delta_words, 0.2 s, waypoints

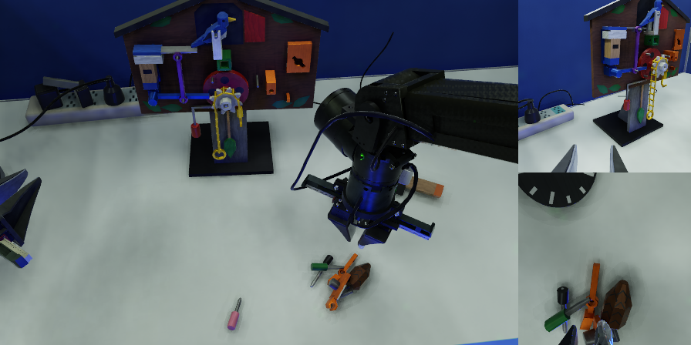R 136 547 379, 0 100 2, 86 2 -50, 11. L -285 431 381, 53 -9 84, 85 1 -53, 20. Camera 618, 0 73 68, 100 0 0

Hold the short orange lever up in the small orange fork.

R right 2 down 4 away 3 tipnear 1 cw 7 close 1 L right 0 close 1
